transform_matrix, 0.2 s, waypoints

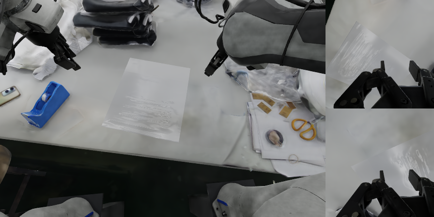R 431 -218 293, 18 6 -98, -73 67 -9, 50. L 464 246 313, 18 -11 -98, 92 37 13, 50. Camera 71 2 695, 46 -7 -88, -8 -100 4
right matrix: -0.657 -0.734 0.176 0.431 -0.736 0.674 0.061 -0.218 -0.163 -0.089 -0.983 0.293; gripper: 0.050
left matrix: -0.350 0.919 0.182 0.464 0.921 0.373 -0.114 0.246 -0.173 0.128 -0.977 0.313; gripper: 0.050

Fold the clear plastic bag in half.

right matrix: -0.484 -0.871 0.082 0.466 -0.871 0.489 0.050 -0.176 -0.084 -0.047 -0.995 0.270; gripper: 0.045
left matrix: -0.055 0.996 0.073 0.503 0.996 0.061 -0.071 0.216 -0.075 0.069 -0.995 0.296; gripper: 0.045
